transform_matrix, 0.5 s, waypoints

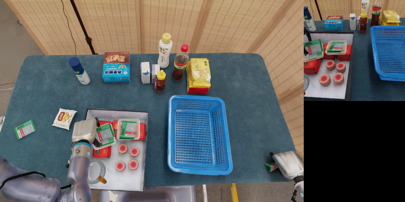R 199 -600 7, -2 0 -100, 99 15 -2, 24, tips -16 91 111, -35 117 133, -34 80 85, -48 80 71, -62 79 58. L 399 159 107, 1 -24 -97, 100 7 -1, 69, tips -6 80 131, 8 138 143, 19 78 94, 34 77 79, 51 79 68. Camera 199 -22 831, 41 -7 -91, -12 -99 2
right matrix: -0.149 0.989 -0.018 0.199 0.989 0.149 0.002 -0.600 0.005 -0.017 -1.000 0.007; gripper: 0.024; thumb: -0.016 0.091 0.111; index: -0.035 0.117 0.133; middle: -0.034 0.080 0.085; ring: -0.048 0.080 0.071; little: -0.062 0.079 0.058
left matrix: -0.073 0.997 0.010 0.399 0.968 0.074 -0.238 0.159 -0.238 -0.007 -0.971 0.107; gripper: 0.069; thumb: -0.006 0.080 0.131; index: 0.008 0.138 0.143; middle: 0.019 0.078 0.094; ring: 0.034 0.077 0.079; little: 0.051 0.079 0.068

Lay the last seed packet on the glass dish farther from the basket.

right matrix: -0.142 0.990 -0.012 0.200 0.990 0.142 0.007 -0.601 0.008 -0.011 -1.000 0.008; gripper: 0.000; thumb: -0.012 0.094 0.102; index: -0.034 0.108 0.130
left matrix: -0.119 0.993 0.004 0.414 0.980 0.118 -0.162 0.211 -0.162 -0.015 -0.987 0.136; gripper: 0.075; index: 0.008 0.137 0.143
